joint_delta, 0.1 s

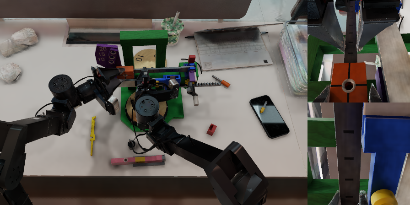R joints 48 127 83 43 39 90, 483 68 197, 99 16 -3, -3 -1 -100, 18. L joints -4 107 51 55 46 92, 464 138 198, 63 -78 -3, -4 0 -100, 37. Camera 17 -5 862, 48 4 -88, 11 -99 1

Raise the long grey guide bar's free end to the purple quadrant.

R500500500500500500486 L486508505508488493495
